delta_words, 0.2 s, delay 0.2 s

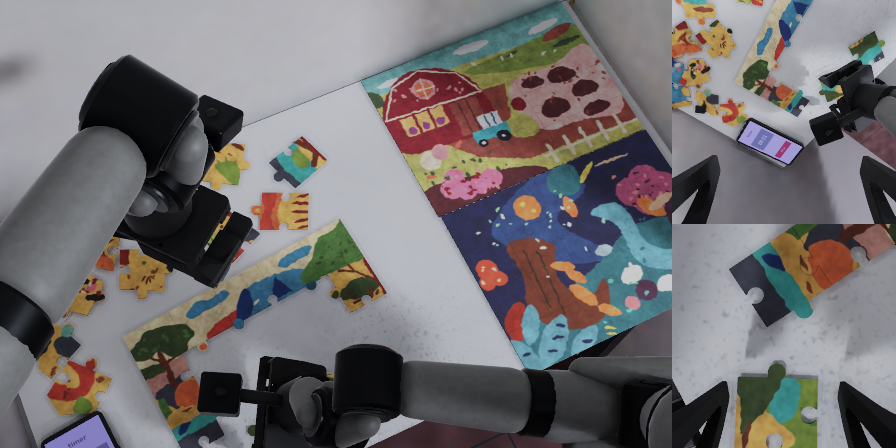R -83 1066 226, -47 88 2, 6 0 100, 69. L -143 781 321, 3 100 -1, 89 -3 -45, 89. Camera 1095, 0 91 41, 100 0 0

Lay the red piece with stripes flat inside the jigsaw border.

R left 1 up 25 away 62 tipaway 0 open 1 L close 1
